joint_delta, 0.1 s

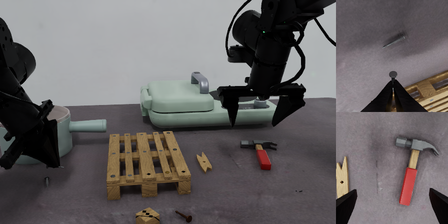R joints 18 99 75 -47 6 18, 374 -201 93, 34 1 -94, -2 -100 -1, 87. L joints -10 95 59 -40 20 -86, 321 189 54, 18 -38 -91, 94 -21 28, 2. Camera -227 59 315, 94 -13 -30, -13 -99 0

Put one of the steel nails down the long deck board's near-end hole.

R492498498501498484501 L485479481535520577498
